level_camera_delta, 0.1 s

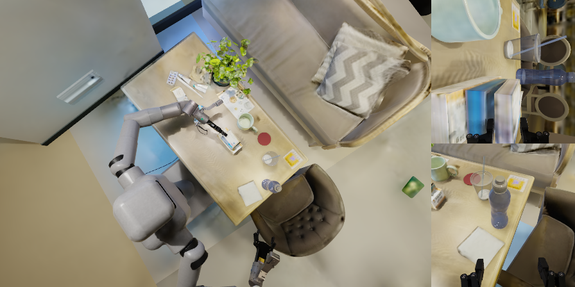R 253 1060 -314, 37 59 72, 89 1 -46, 70. L 64 1250 224, 77 39 -51, 26 -92 -30, 34. Camera 1366, 1 99 13, 100 -1 0

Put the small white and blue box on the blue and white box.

L502496499513500509513
